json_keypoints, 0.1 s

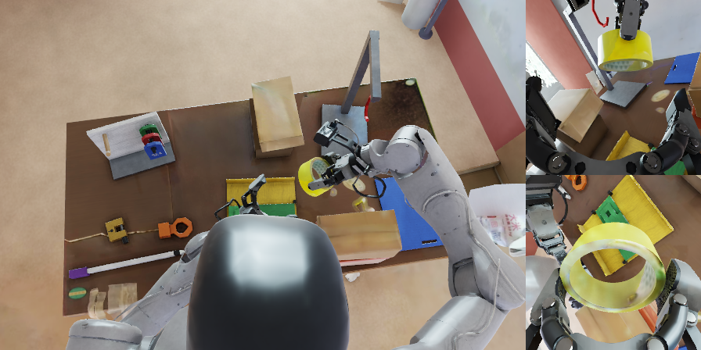R 460 -118 239, -7 71 -70, 78 -40 -48, 102. L 401 -32 233, 66 -71 23, -59 -68 -42, 121. Camera 74 -3 1224, 35 2 -93, 10 -99 1
{"right": {"points": [468.3, -203.2, 323.3, 412.0, -93.9, 268.4, 507.5, -142.5, 209.7]}, "left": {"points": [321.2, 53.3, 206.4, 358.9, -80.5, 203.8, 442.5, 15.8, 263.0]}}

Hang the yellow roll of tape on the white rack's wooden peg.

{"right": {"points": [469.2, -195.0, 326.4, 427.6, -93.6, 262.8, 491.4, -125.3, 222.9]}, "left": {"points": [321.3, 53.5, 206.3, 358.9, -80.4, 203.8, 442.6, 15.9, 262.9]}}
